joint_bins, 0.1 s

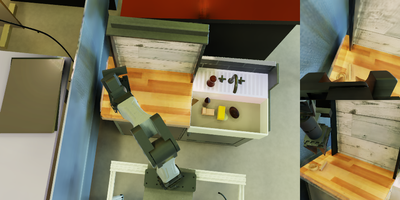R joints 39 105 57 -7 12 17, 326 234 177, 56 20 -80, 31 -95 -1, 39. Camera -35 76 1418, 27 3 -96, 10 -100 0

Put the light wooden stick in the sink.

128 128 128 128 128 128 131
